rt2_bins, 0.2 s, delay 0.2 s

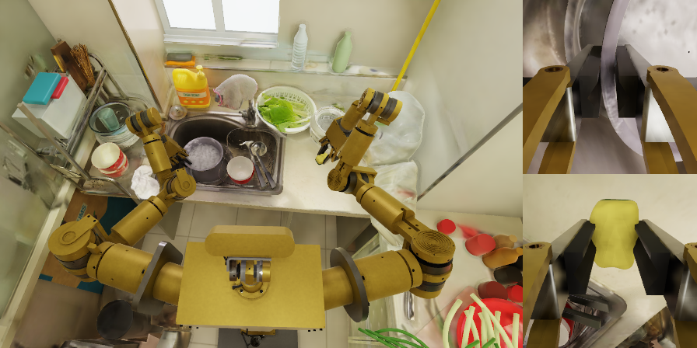R 476 -252 342, 9 14 -99, -87 -48 -14, 27. L 545 344 155, 15 -27 -95, 48 -82 31, 9. Camera -154 -27 1359, 47 2 -88, 3 -100 -1

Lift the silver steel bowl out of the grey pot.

0 124 135 137 132 122 161 182 125 124 168 122 124 127 255
